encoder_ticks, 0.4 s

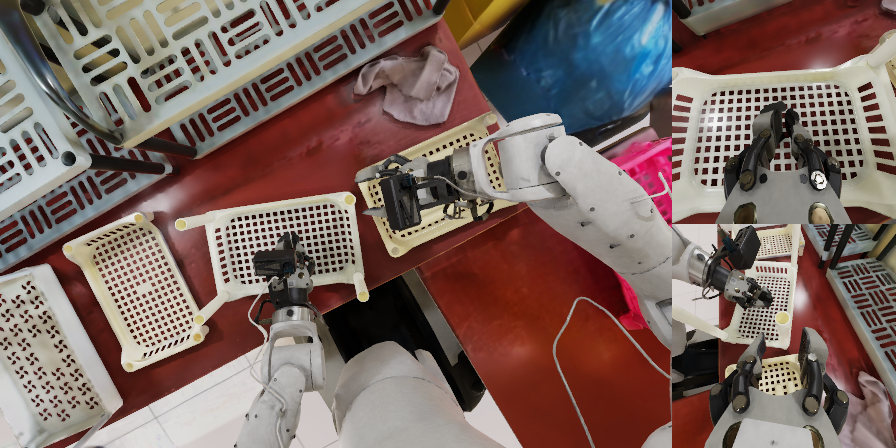R joints -82 -42 74 -110 -43 -50 33, 355 -118 170, 22 86 -47, 97 -25 0, 47. L joints -88 66 138 -107 78 28 -24, 339 45 43, 77 -31 -56, -38 -92 -1, 0. Camera 384 -79 733, -9 4 -100, -46 -89 0
1110,1567,2893,798,1554,1475,2421,47,1052,2803,3624,828,2937,2365,1775,0

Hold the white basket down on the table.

1153,1574,2821,814,1529,1510,2385,46,1051,2809,3622,852,2929,2358,1795,0
